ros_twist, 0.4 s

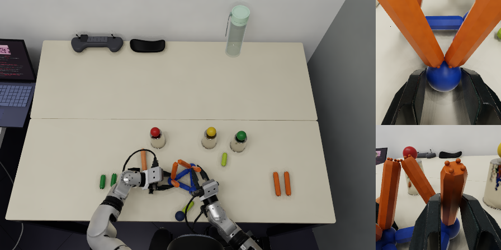R 308 -27 72, 92 38 8, 38 -92 -9, 17. L 284 62 20, 4 -87 -48, -100 -4 -1, 34. Camera 39 2 1020, 42 -1 -91, -4 -100 -1

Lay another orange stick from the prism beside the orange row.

right_twist: {linear: {x: 0.040, y: -0.022, z: -0.005}, angular: {x: 0.54, y: 0.83, z: 0.40}}
right_gripper: {position: 0.000}
left_twist: {linear: {x: 0.002, y: 0.002, z: 0.000}, angular: {x: 0.01, y: 0.00, z: 0.01}}
left_gripper: {position: 0.000}
